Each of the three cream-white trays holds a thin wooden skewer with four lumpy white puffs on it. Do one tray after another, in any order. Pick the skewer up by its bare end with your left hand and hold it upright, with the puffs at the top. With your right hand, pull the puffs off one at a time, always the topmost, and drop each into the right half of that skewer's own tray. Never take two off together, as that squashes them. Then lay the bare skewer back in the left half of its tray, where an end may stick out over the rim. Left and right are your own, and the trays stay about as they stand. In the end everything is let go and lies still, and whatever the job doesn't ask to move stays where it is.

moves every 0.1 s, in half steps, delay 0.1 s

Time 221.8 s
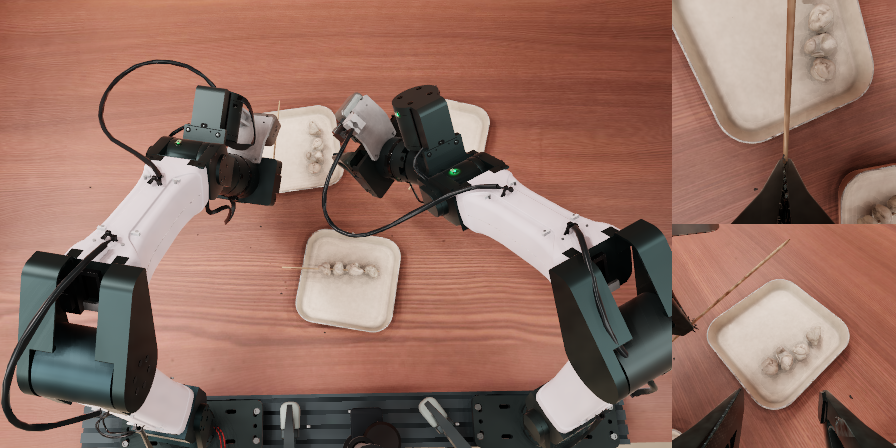C572 R501693347434560545557500582044 L470702339527593525595479476001

R555418482516492523500 L503504512479480515500
R554422481516492523500 L503504512480482513500
R552424482516492523500 L504506514481482514500
R547430478515492521500 L502508515482482513499
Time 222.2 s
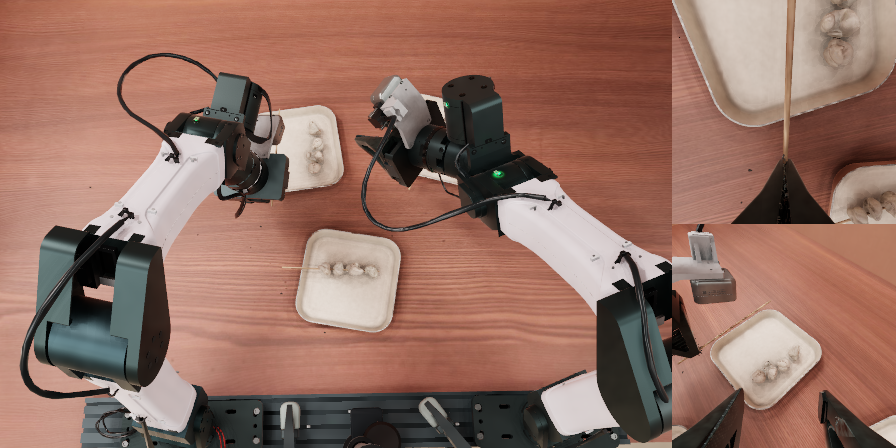C572 R509681348428548550557499582044 L471704337519598512598483486001

R543438478513492520500 L504508514486484511500
R537448477511492517500 L502506515489486509500
R526470477506492513500 L501502516495490508500
R515486479503494508500 L502510515487488510500
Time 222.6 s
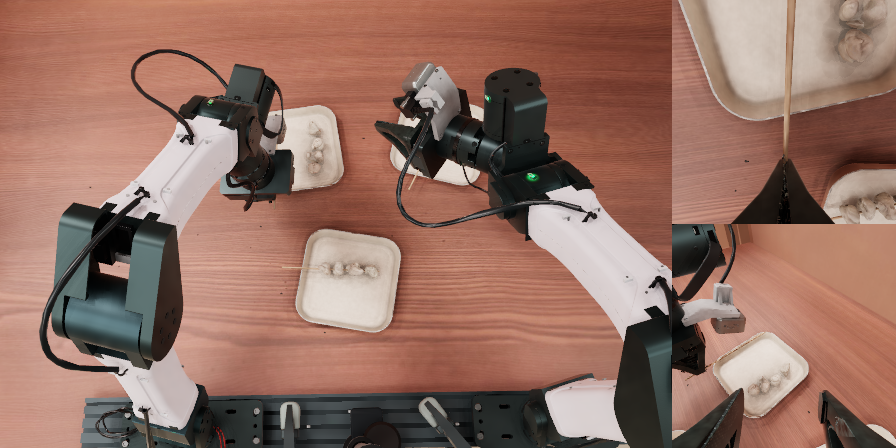C572 R515671348424538553556498583044 L471706337514599503599486495001

R511496479500494504500 L503516508478484514500
R512498481 L503516512484488512500
R513498483 L502516515486488511500
R514498484 L501512513486488511500
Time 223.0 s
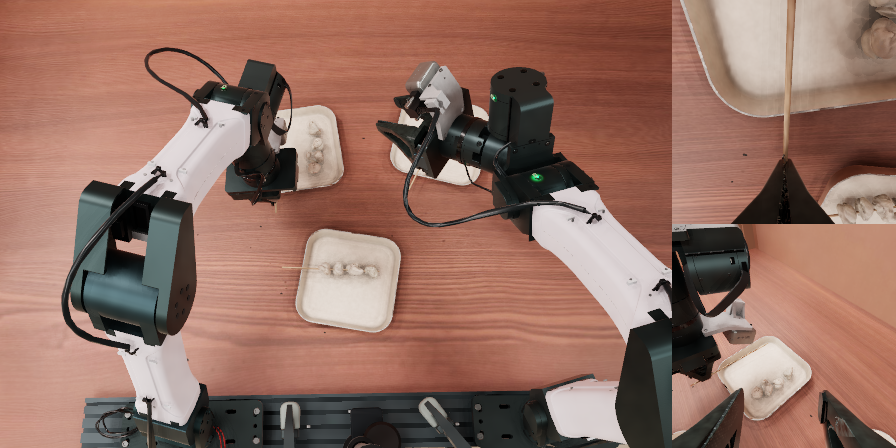C572 R515670348422536551555499584044 L471708336508599490600492502001

R514498484 L502516515486488511499
R510498486 L502520511484488512500
R509498488 L502520511484488512500
R509498488 L503520512484486512500
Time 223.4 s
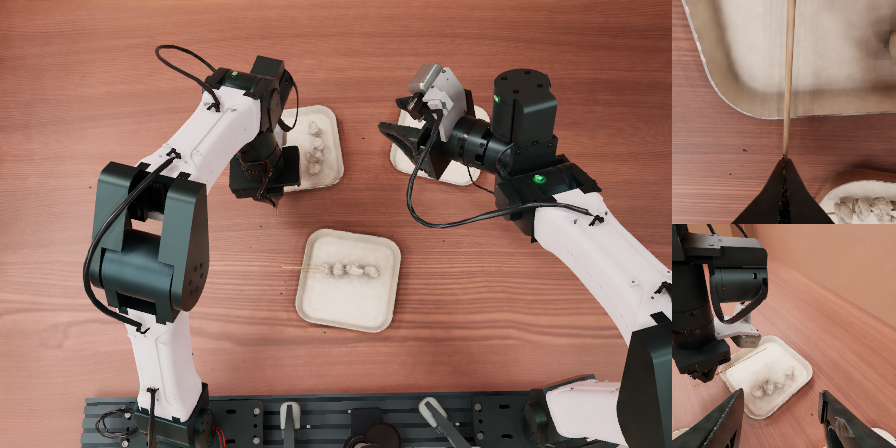C572 R515670347422536551554500584044 L471711336505598480600497508001

R508498490 L503514512490490511500
R508500490 L502510515497494507500
R508500490 L501504513501496506500
R508500490 L501504513
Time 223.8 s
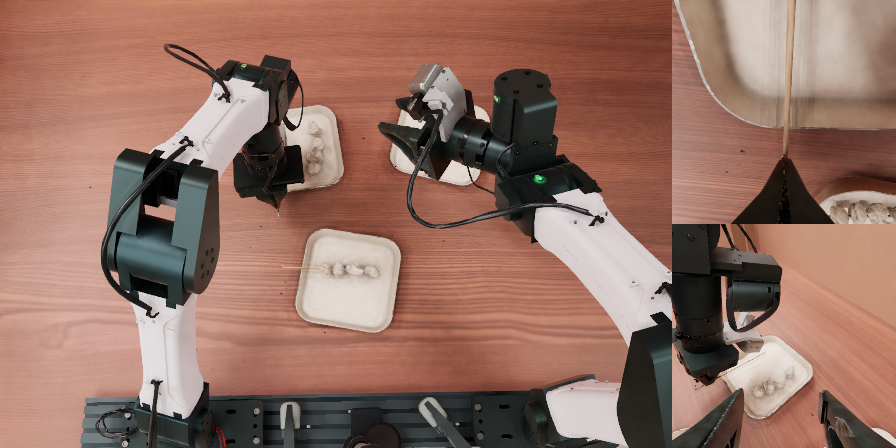C572 R515670347422536551554500584044 L471713336503597474599501513001

R508500490 L500504512
R508500490 L502504511
R506498491 L502504511
R504496495 L502504511
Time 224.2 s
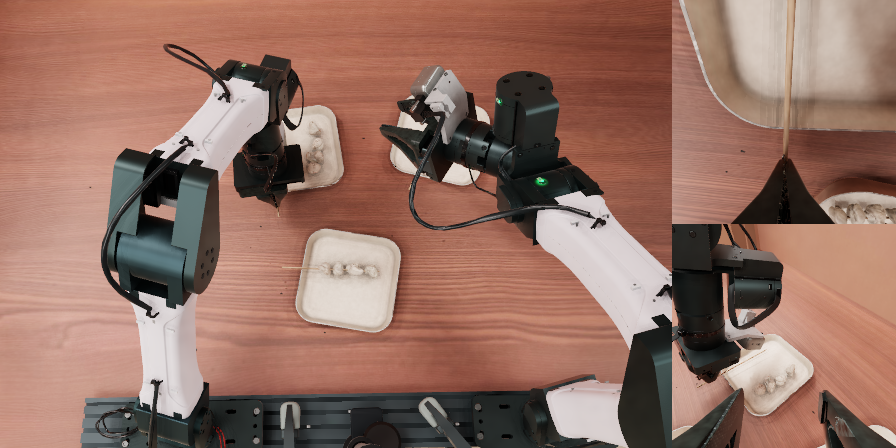C572 R516670346422536551554500584044 L471713336502597474599501513001

R502498496 L500504512
L500504512
L501504509
L500504507
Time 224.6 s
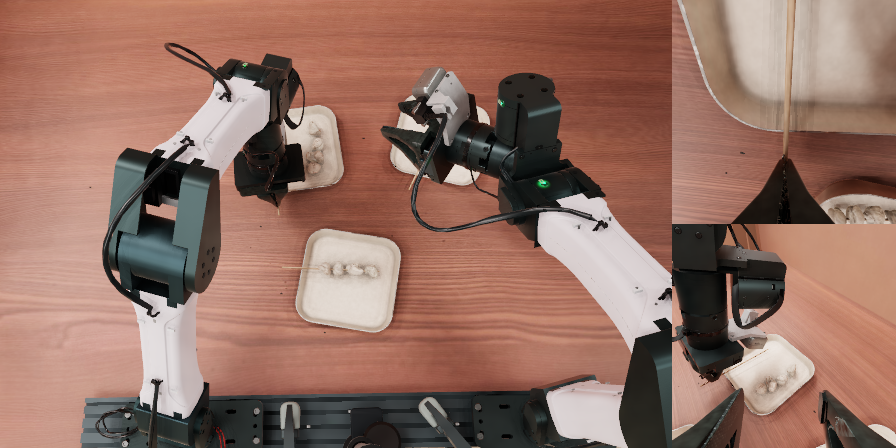C572 R516670346421536551554500584044 L471713336502597474599502513001

L500502507
L501504506
L501504506
L501502506
L500504507
L500502507
L500504507
L500504507
L500504507
L500502507
L500502507
L500502504
L500502504
